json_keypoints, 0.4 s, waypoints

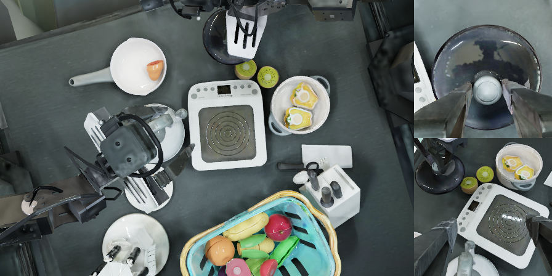R -21 -41 240, -26 80 -54, 95 31 0, 60. L -178 107 96, -10 -22 -97, -91 42 -1, 26. Camera 17 -2 788, -2 1 -100, 29 96 0
{"right": {"points": [10.2, -137.6, 304.3, -59.5, -54.1, 239.7, 16.8, -28.8, 240.0]}, "left": {"points": [-166.1, 133.6, 212.8, -198.6, 116.8, 96.2, -157.0, 97.3, 96.5]}}

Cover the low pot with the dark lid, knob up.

{"right": {"points": [10.2, -137.6, 304.4, -59.5, -54.0, 239.7, 16.8, -28.8, 240.0]}, "left": {"points": [-30.0, 202.8, 232.2, -58.7, 186.2, 116.0, -34.5, 169.7, 116.0]}}
